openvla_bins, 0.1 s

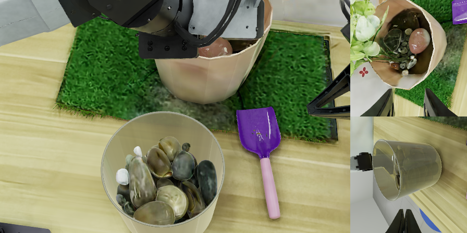R 183 -13 593, -81 29 51, 59 29 76, 4. L 15 -121 577, 27 -9 96, 0 100 9, 30. Camera 740, 0 -47 -88

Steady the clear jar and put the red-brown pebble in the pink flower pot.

128 128 128 128 128 128 10 128 128 128 129 128 127 77
